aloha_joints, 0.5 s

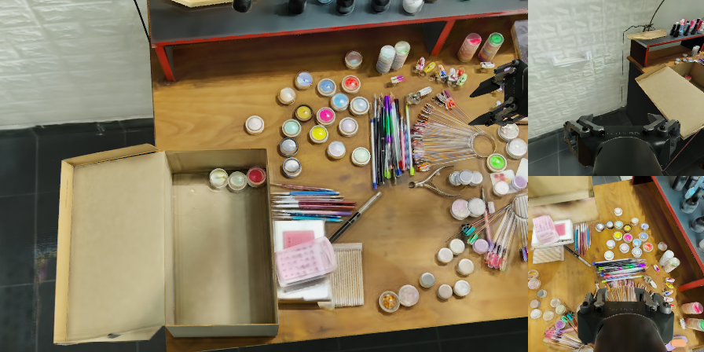R joints -145 -17 105 85 34 -23 -72, 481 -372 205, 15 42 -90, 94 -33 0, 50. L joints 135 -41 -113 -91 -39 22 75, 296 595 266, 72 -37 -59, -46 -89 -1, 102. Camera 94 63 1201, 32 -6 -95, -18 -98 0
[2.357, -0.716, -1.965, -1.593, -0.676, 0.392, 1.315, 1.00, -2.535, -0.291, 1.831, 1.492, 0.587, -0.409, -1.265, 0.49]

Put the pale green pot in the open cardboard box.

[2.357, -0.716, -1.965, -1.593, -0.676, 0.392, 1.315, 1.00, -2.552, -0.502, 1.811, 1.386, 0.533, -0.381, -1.291, 0.48]
